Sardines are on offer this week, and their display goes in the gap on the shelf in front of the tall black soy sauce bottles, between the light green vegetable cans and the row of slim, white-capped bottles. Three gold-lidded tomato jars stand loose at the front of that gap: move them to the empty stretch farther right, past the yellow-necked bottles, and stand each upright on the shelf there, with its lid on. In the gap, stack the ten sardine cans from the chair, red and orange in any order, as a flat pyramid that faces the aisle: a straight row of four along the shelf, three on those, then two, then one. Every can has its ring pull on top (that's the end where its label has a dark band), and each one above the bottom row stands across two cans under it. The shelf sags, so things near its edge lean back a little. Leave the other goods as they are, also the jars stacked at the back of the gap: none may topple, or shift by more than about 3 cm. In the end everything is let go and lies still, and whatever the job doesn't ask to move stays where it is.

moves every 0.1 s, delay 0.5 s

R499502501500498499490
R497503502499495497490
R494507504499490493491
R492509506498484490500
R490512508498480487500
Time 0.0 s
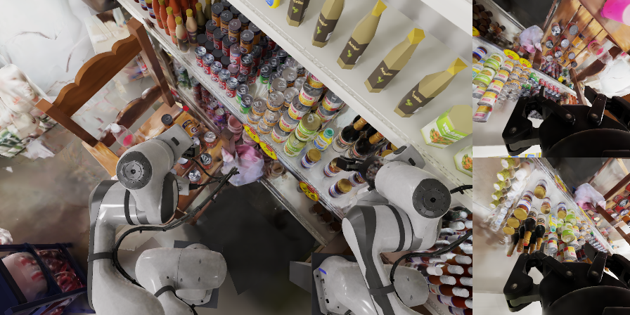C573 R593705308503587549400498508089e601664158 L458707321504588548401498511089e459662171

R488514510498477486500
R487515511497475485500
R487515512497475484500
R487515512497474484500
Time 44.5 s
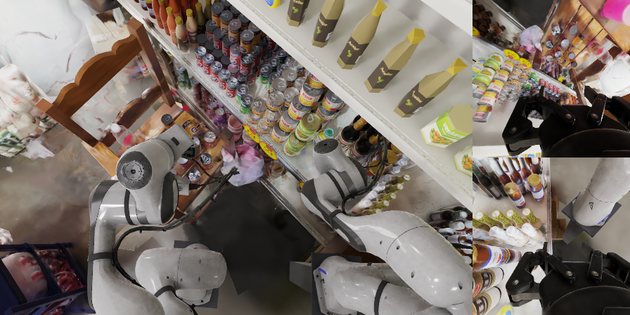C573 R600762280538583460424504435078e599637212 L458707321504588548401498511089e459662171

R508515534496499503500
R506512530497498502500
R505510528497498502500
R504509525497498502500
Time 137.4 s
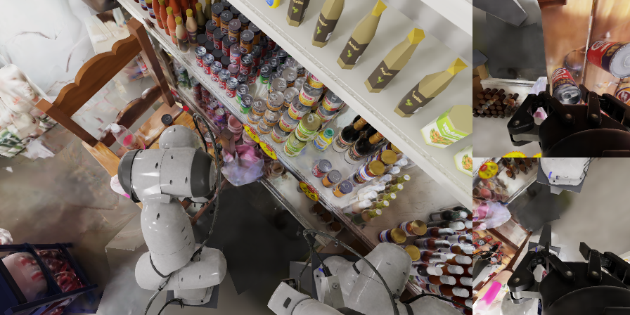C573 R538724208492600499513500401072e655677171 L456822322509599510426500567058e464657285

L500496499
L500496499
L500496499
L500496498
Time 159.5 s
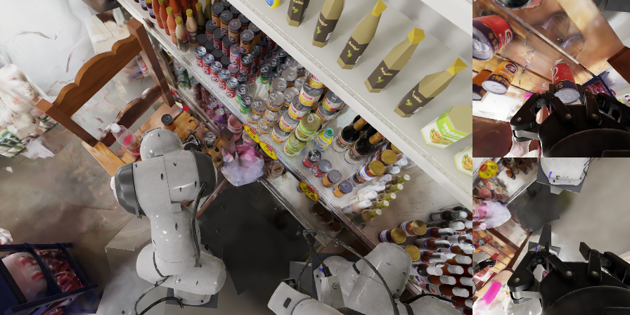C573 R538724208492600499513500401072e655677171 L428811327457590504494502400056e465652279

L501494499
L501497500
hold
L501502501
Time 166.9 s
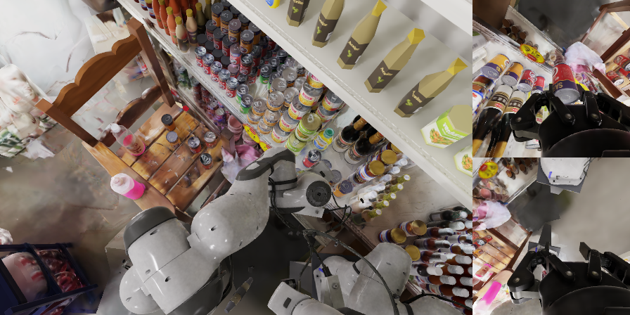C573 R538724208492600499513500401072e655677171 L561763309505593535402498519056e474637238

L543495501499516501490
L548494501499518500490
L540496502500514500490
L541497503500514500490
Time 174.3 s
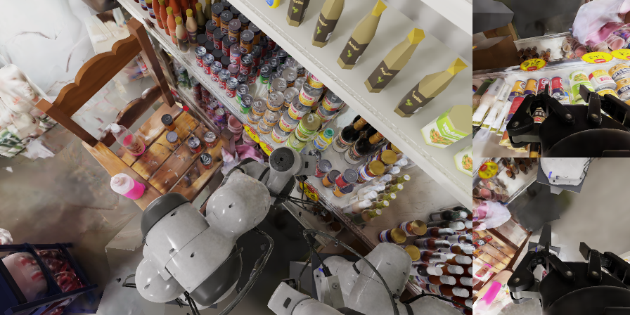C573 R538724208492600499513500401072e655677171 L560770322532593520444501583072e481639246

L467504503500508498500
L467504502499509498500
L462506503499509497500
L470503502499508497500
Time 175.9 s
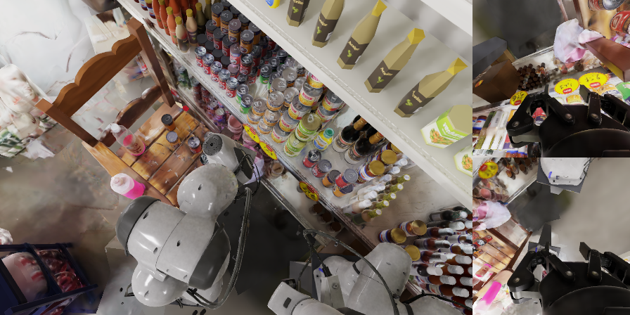C573 R538724208492600499513500401072e655677171 L515782331536592514464499593072e473639248

L473511510501505496500
L472511512501506496500
L467513514501506496500
L475510513501505496500
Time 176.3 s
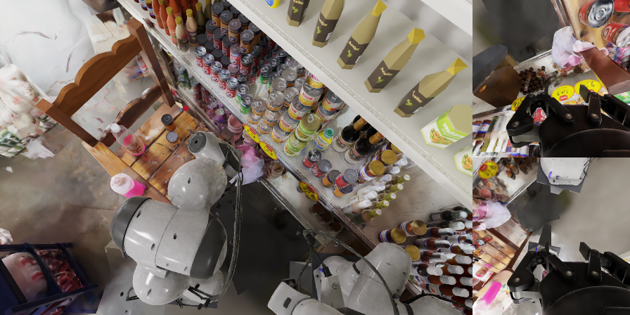C573 R538724208492600499513500401072e655677171 L504785332537592512468500595072e471639250

L473511514501506497500
L471512515501507497500
L465514515501507497500
L472512513501507497500
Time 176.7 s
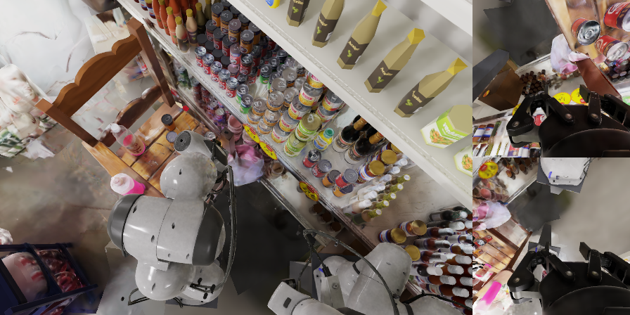C573 R538724208492600499513500401072e655677171 L491789334538592511471501596072e470640255

L470514513501507497500
L469516514501507497500
L467518514501508497500
L472515513501507498500
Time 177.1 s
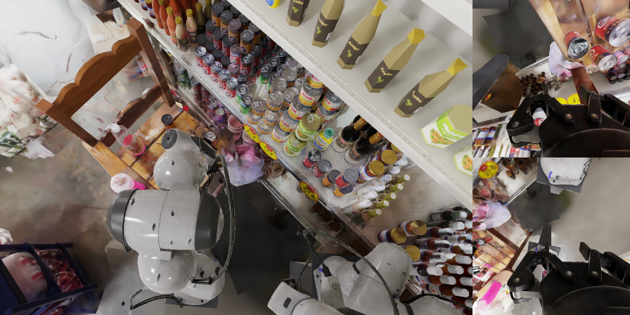C573 R538724208492600499513500401072e655677171 L483791336540591510474501596072e469641259

L482520511501506498500
L491522510501505498500
L497523508501504497500
L500521509502503497500
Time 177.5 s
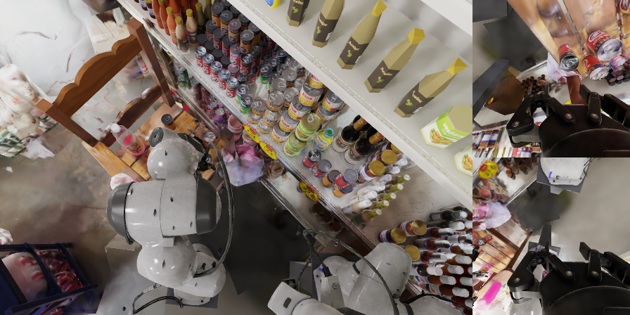C573 R538724208492600499513500401072e655677171 L472795338541591509477501597072e467644265

L502518510502503497500
L504515510503502496500
L505512511503502496500
L505511510503502496500
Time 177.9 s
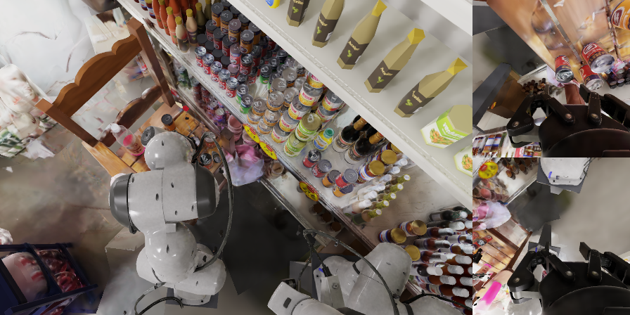C573 R538724208492600499513500401072e655677171 L464801339540591506481502598072e466647272

L504511510503502496500
L504510510503502496500
L505508510503501496500
L506505510503501496500
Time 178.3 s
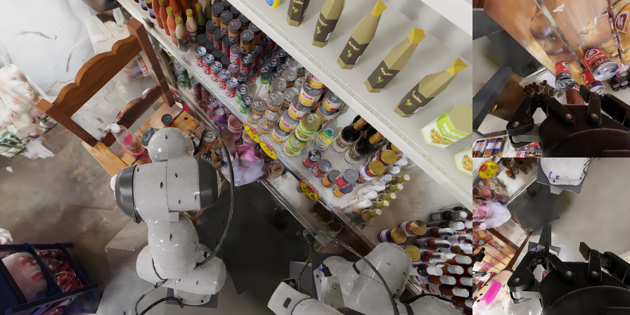C573 R538724208492600499513500401072e655677171 L463806339540591505482502598072e467650276

L508503509503501496500
L508501509503501496500
L508500509503501496500
L508500509503501496500
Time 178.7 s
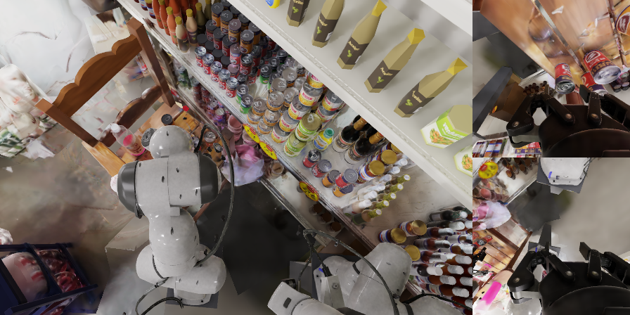C573 R538724208492600499513500401072e655677171 L462808339540591505482502598072e467652279

L506501507503501497500
L503501504
L501501502
hold
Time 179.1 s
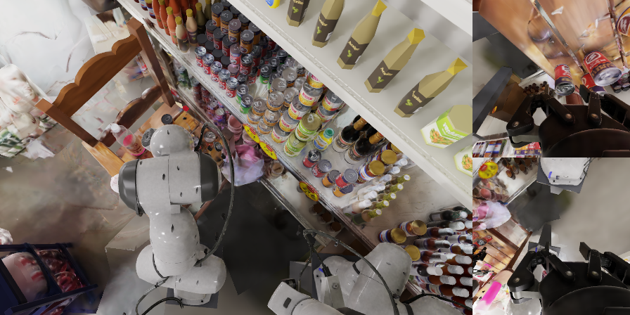C573 R538724208492600499513500401072e655677171 L462809339540591505482502598072e467653280

hold
hold
hold
hold
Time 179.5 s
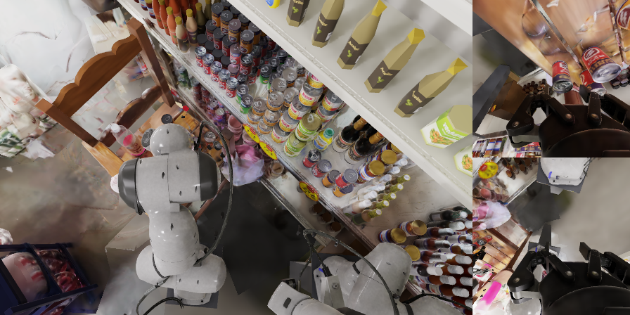C573 R538724208492600499513500401072e655677171 L464809341543590507483500599072e466653280

L505508500
L509517500
L512525501
L511531502
L508531503
L506530504500500503500
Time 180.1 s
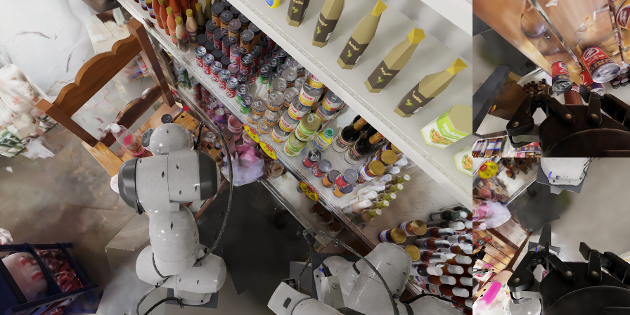C573 R538724208492600499513500401072e655677171 L464809342543590507483500599072e466654281

L501521504500500503500
L498513503500500503500
L495506503
L494502503
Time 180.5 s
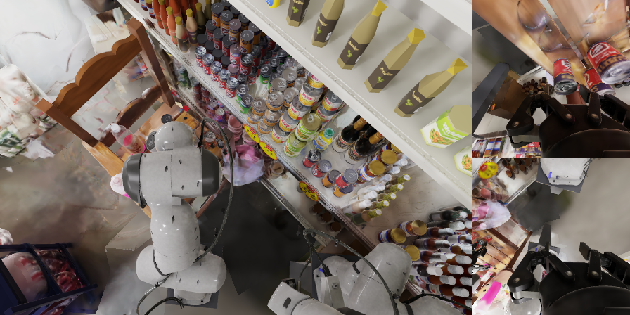C573 R538724208492600499513500401072e655677171 L469816341545589507483501599072e467657285

L494501502
L495501501
L496501500
L498501500
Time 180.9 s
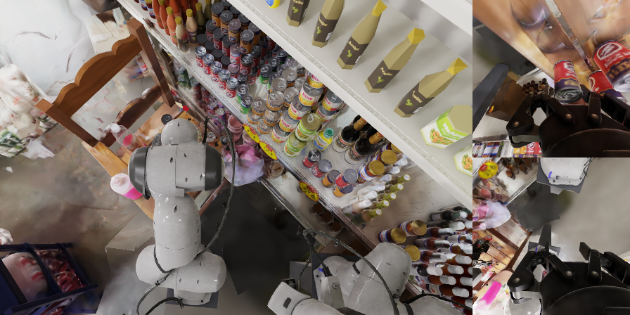C573 R538724208492600499513500401072e655677171 L471821342545589506483501599072e468661289

hold
hold
L500500499500500500460
L500500499500500500460
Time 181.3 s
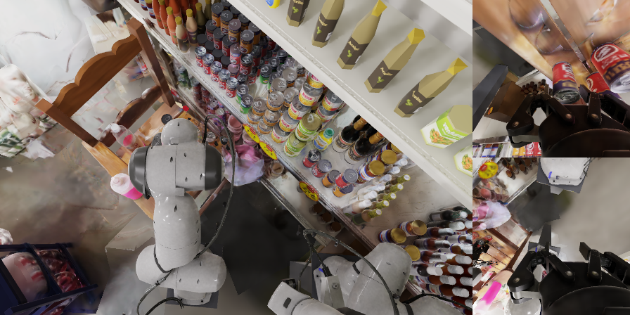C573 R538724208492600499513500401072e655677171 L470821342544590507483500599072e468661289

L500500499500500500460
L500500499500500500460
L500500499500500500460
L500500499500500500460
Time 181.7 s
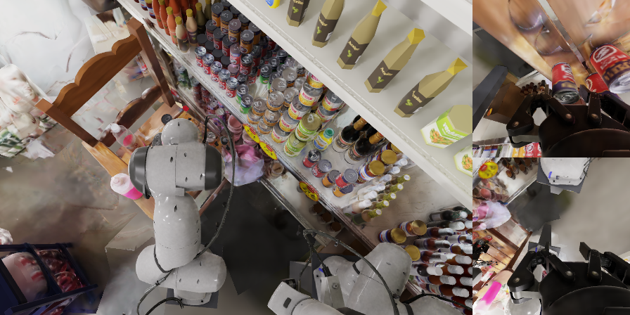C573 R538724208492600499513500401072e655677171 L470821343543590507483500599070e468661289

L500500499500500500460
hold
hold
hold
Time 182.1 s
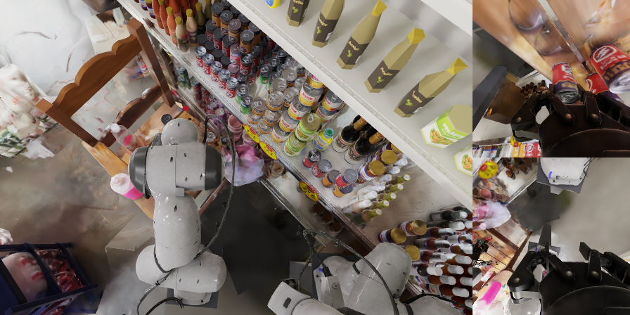C573 R538724208492600499513500401072e655677171 L470821343543590507483500599056e468661289

hold
L500493499
L500485499
L500470499
L500454498
L501443498
L501436496
L502449494
L505464491
L506479489497500498490
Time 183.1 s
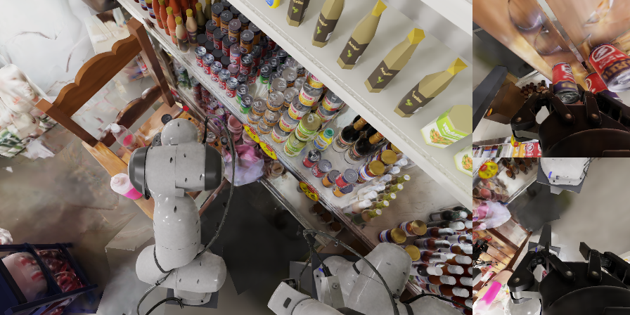C573 R538724208492600499513500401072e655677171 L469819343543590507484499599056e468659287

L506488490496500498490
L505491492496500499490
L505491494497500499490
L504490496
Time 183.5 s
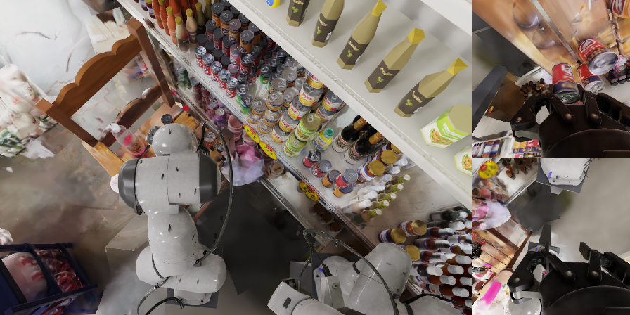C573 R538724208492600499513500401072e655677171 L468806345542590510484497599056e467652279

L503492497
L502494498
L500497499
hold
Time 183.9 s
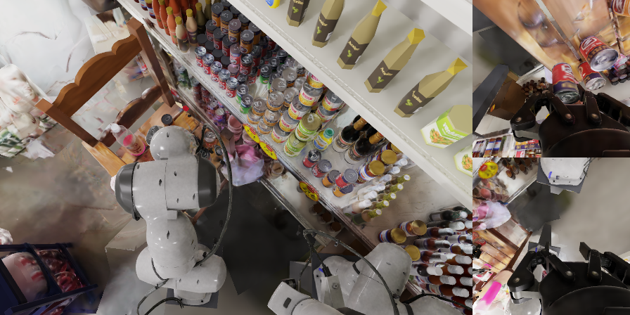C573 R538724208492600499513500401072e655677171 L469805343542590508484499599056e466650277

hold
L500502501
L500502501
L500502501
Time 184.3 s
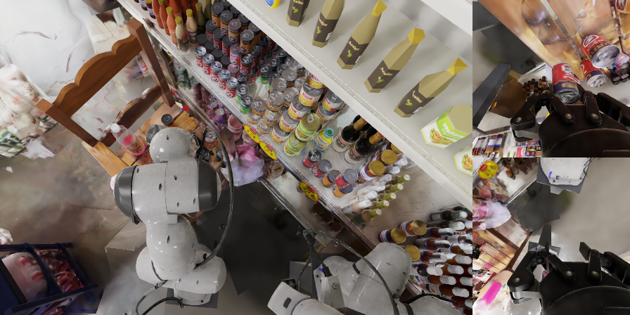C573 R538724208492600499513500401072e655677171 L470802342543590507484500599056e467649275

L500502501
L500502501
L500502501
L500502501
L511496497
L521489494499502500490
L533482489499503500490
L540475486500503500490
L542470484500503500490
L541469483501503501490
L538469483501503502490
L537469483501503502490
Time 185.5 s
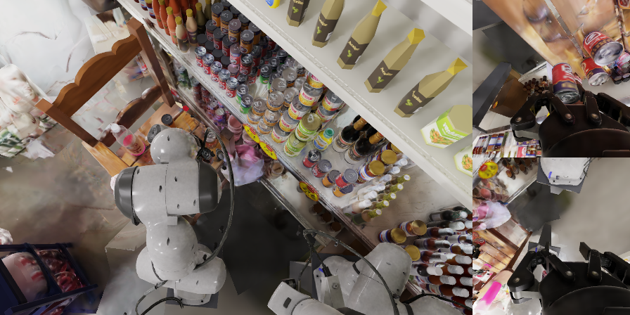C573 R538724208492600499513500401072e655677171 L474801341543590505486501599056e468648272

L526476486501502502490
L526477487502502502490
L528477486502502502490
L534475485501502502490
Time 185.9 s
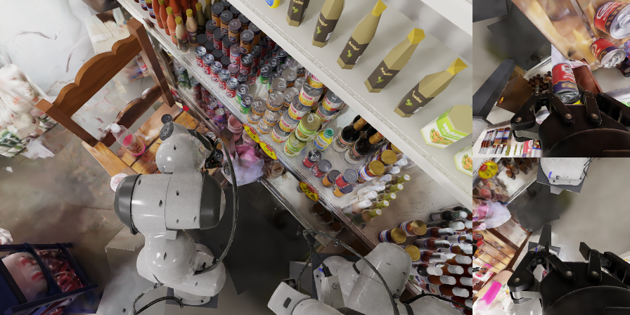C573 R538724208492600499513500401072e655677171 L486795338544590502490503599056e469645266

L527479489
L529478490502502501490
L530478490502502501490
L535477488502503502490
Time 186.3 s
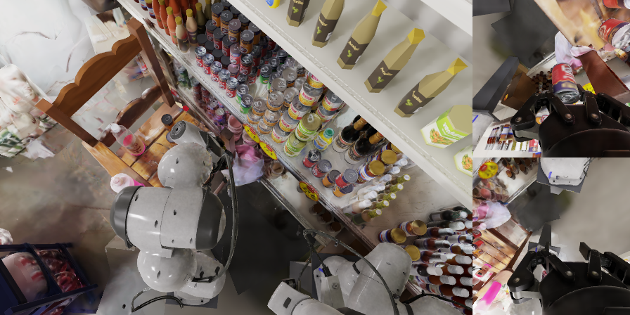C573 R538724208492600499513500401072e655677171 L496789334544590500493503600056e470641258

L528481490501502502490
L531481491501502501490
L533481492501503501490
L538480491501503501490
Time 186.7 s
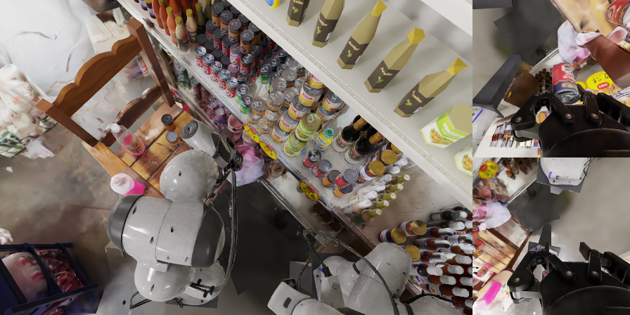C573 R538724208492600499513500401072e655677171 L506783330543590498497504600056e470639252

L531483493
L534483495501503500490
L537483497501503500490
L543481497501504500490
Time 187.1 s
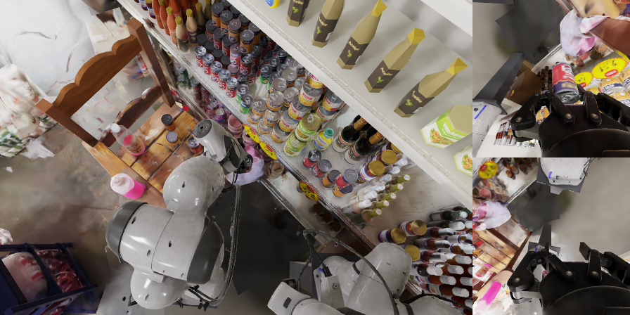C573 R538724208492600499513500401072e655677171 L516778327542591496500504600056e470638248

L535484499500503500490
L538485499500503500490
L540486499499504500490
L546486499499505500490
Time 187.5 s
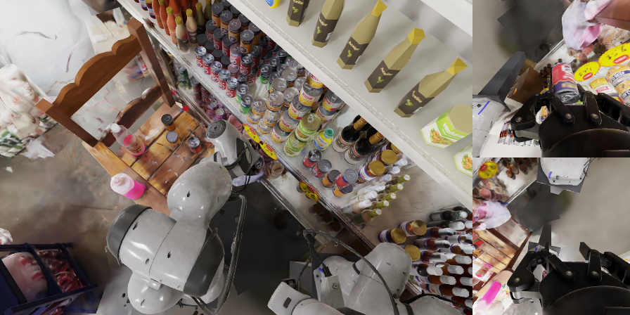C573 R538724208492600499513500401072e655677171 L525774324541591495504504600056e471638244

L538490500499504500490
L540492501499504500490
L542494502498504501490
L548493502498505501490
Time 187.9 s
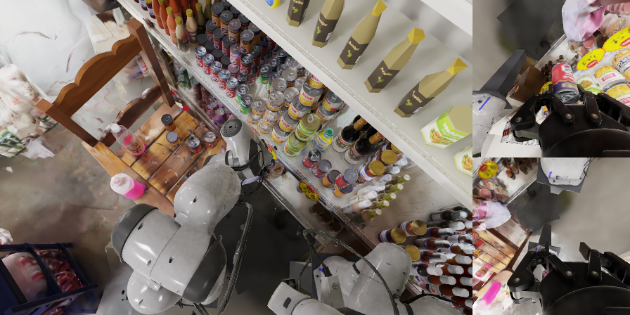C573 R538724208492600499513500401072e655677171 L537770322541591494509503600056e472638244

L540495503498504500490
L542495503498504500490
L544495503498504500490
L549493503498505501490
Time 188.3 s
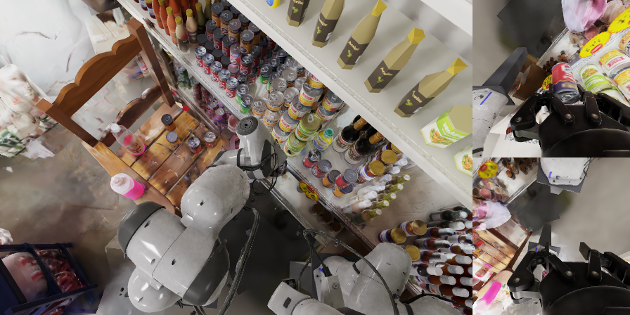C573 R538724208492600499513500401072e655677171 L548766321540591491513503599056e475638244

L541494503499504500490
L543494503498504500490
L545495503498504500490
L550494502498505500490
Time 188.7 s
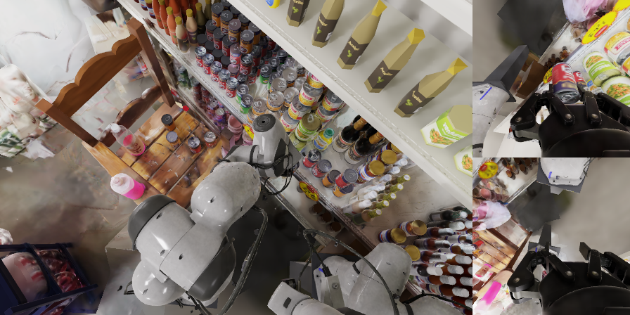C573 R538724208492600499513500401072e655677171 L558764320539591489517504598056e478639247

L542495503498503500490
L544498504498503500490
L546501505498503500490
L545502506498503500490
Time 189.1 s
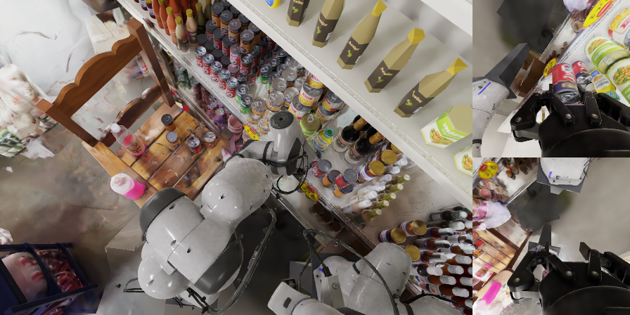C573 R538724208492600499513500401072e655677171 L571762319538592487523505597056e482641250

L547507507
L545510508
L541511509
L535513508
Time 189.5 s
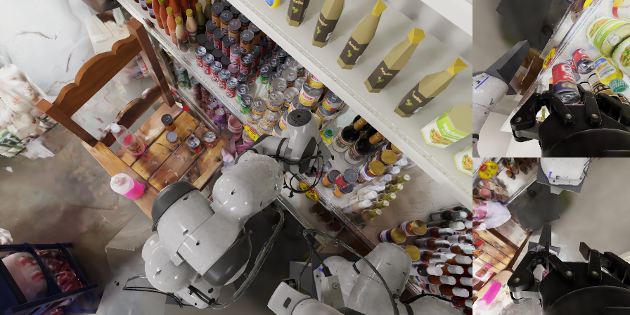C573 R538724208492600499513500401072e655677171 L581760318537592485526505596056e486642253

L530513508
L525512507
L522511507
L518508506
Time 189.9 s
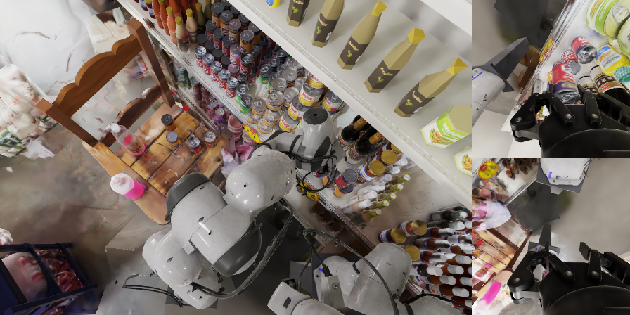C573 R538724208492600499513500401072e655677171 L592761319537592484528506596056e491646258

L515508506
L513508505
L511510504
L511511504
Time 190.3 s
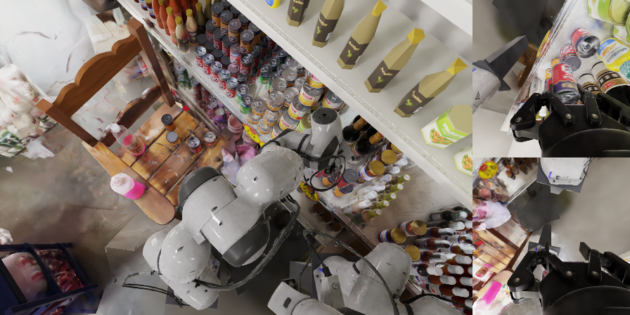C573 R538724208492600499513500401072e655677171 L598765319536592482529507596056e496649262

L511509504
L510507504
L510504505
L509502505
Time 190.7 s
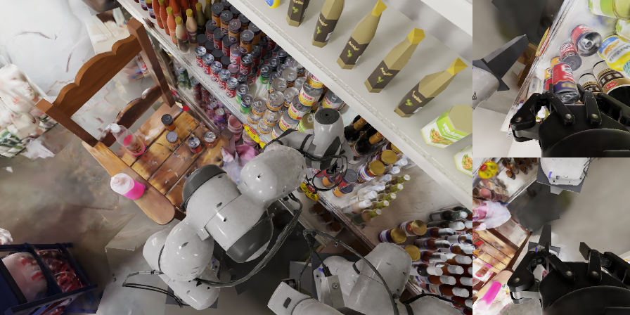C573 R538724208492600499513500401072e655677171 L600767319536592482529508595056e498651263

L509501505
L509501505
L507502504
L505502503
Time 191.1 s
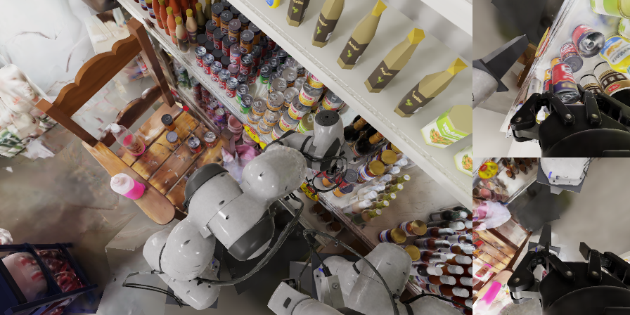C573 R538724208492600499513500401072e655677171 L600769319536592482529508596056e499652264

L502501502
hold
hold
hold
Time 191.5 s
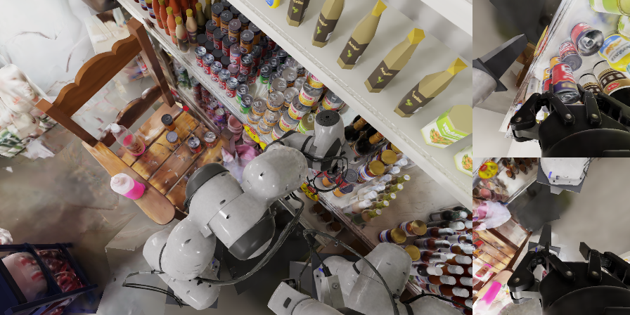C573 R538724208492600499513500401072e655677171 L602769320536591482528507596056e499652264

hold
hold
hold
hold
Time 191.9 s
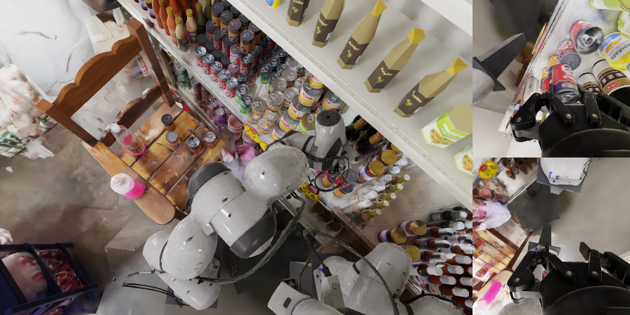C573 R538724208492600499513500401072e655677171 L603770320537591483528507596056e500653265

hold
L499500499500500501516
L499500499500500501516
L499500499500500500516
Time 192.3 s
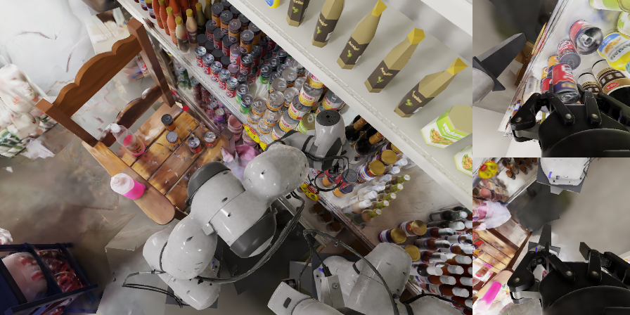C573 R538724208492600499513500401072e655677171 L603770321537591483528507596056e500653265

L499500499500500500509
hold
hold
hold
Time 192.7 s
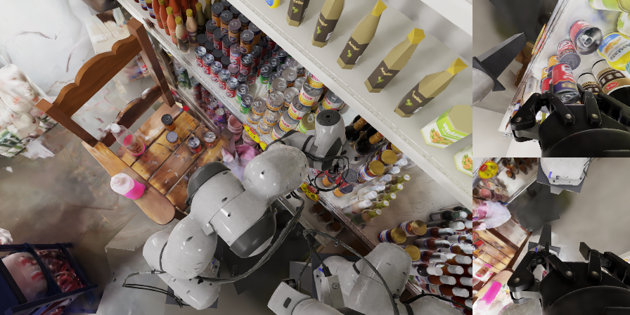C573 R538724208492600499513500401072e655677171 L603770321537591483528507596059e499653265

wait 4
L494494500
L489488501
L478476505
L467468506
L456473507500497501500
L449482507500495501500
L446492505500493500500
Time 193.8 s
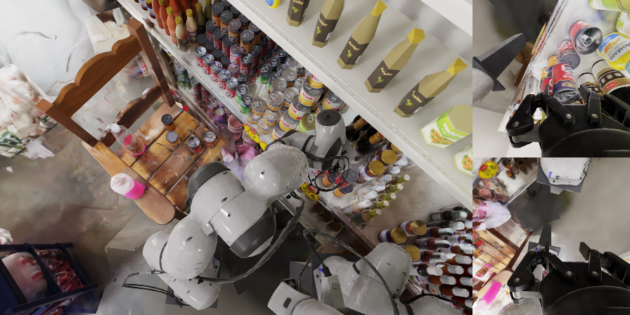C573 R538724208492600499513500401072e655677171 L603769321537591483528507596072e499653265

L460498501500495500500
L462501501500494499500
L463502503501493498500
L458503506501491497500
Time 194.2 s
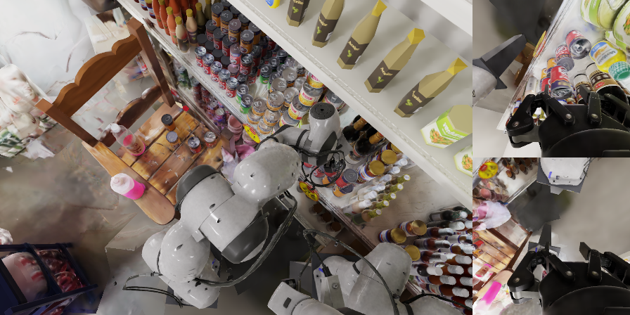C573 R538724208492600499513500401072e655677171 L595762324537591485525506597072e494649262

L466502505501494497500
L463501506501494497500
L462500507502493498500
L457501509502491498500
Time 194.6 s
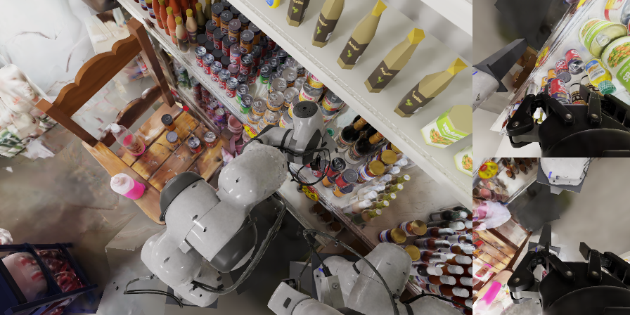C573 R538724208492600499513500401072e655677171 L582761326536592487517507598072e488645258

L466500506502493497500
L464500506502493497500
L463500507502493497500
L458500508502492498500
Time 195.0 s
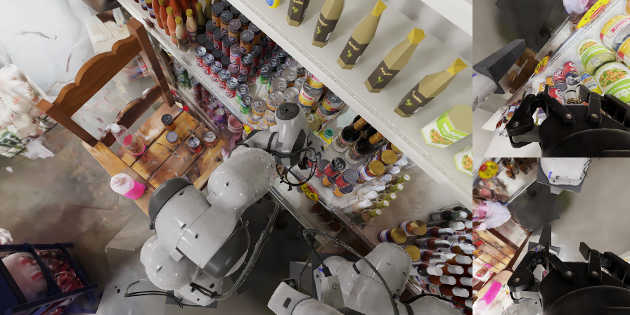C573 R538724208492600499513500401072e655677171 L570763328537592490509507599072e483642255

L466499507502494498500
L465499507502493497500
L464500508503493497500
L458501509503492497500
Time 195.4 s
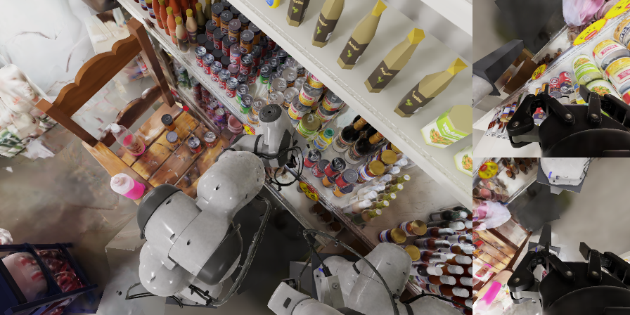C573 R538724208492600499513500401072e655677171 L559764331538592494500507600072e480640252

L467500508503494498500
L465500508502493498500
L464500509502492498500
L459501510503491497500
